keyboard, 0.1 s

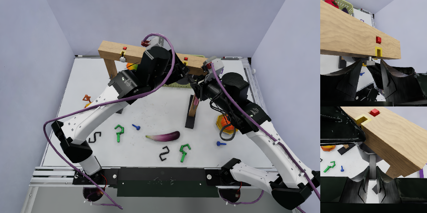R 138 589 452, -51 24 82, 85 0 53, 14. L 86 539 472, 54 34 77, 69 -70 -17, 41. Camera 944, 1 86 51, 100 -1 0

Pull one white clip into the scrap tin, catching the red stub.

R> x14 L> f1 x1
